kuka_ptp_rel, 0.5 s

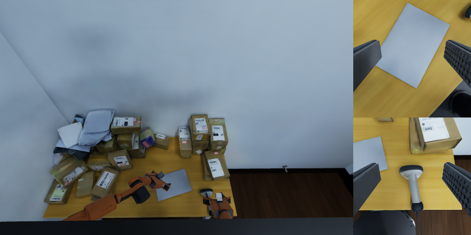R joints 82 -97 -93 -71 -17 23 13, 352 -208 220, 65 0 -76, 0 -100 0, 72. L joints -94 -96 139 -55 5 33 -9, 449 60 174, 35 -36 -86, -70 -71 1, 73. Torso joints 360. Base. Camera 59 1 1181, 66 -1 -75, -1 -100 0

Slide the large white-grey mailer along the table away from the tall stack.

R: PTP_REL {A1 2.42, A2 1.05, A3 -0.88, A4 2.48, A5 2.49, A6 2.39, A7 -0.82}
L: PTP_REL {A1 -1.42, A2 -1.30, A3 -0.26, A4 5.24, A5 0.06, A6 -2.81, A7 0.30}
SET_base({forward 0.4, left -0.1, turn_left 0.00})
